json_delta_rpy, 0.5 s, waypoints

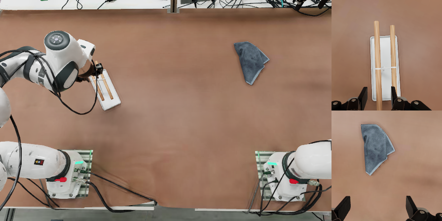R 568 -511 419, -11 0 -99, 11 -99 -1, 89. L 379 380 217, 19 9 -98, 41 -91 -1, 41. Camera -54 27 1029, 32 2 -95, 1 -100 -1

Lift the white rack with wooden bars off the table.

{"left": {"position": {"x": -8.5, "y": 3.6, "z": -30.1}, "rotation": {"roll": 1.4, "pitch": -4.0, "yaw": 3.2}, "grip": 0.45}}
